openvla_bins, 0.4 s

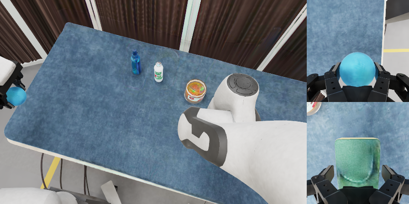R 198 102 796, 0 44 90, 84 49 -24, 85. L -440 -19 720, 0 43 90, -29 86 -42, 57. Camera 860, 0 -43 -90

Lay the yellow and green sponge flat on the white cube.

131 119 110 128 130 132 254 150 131 128 128 128 128 51
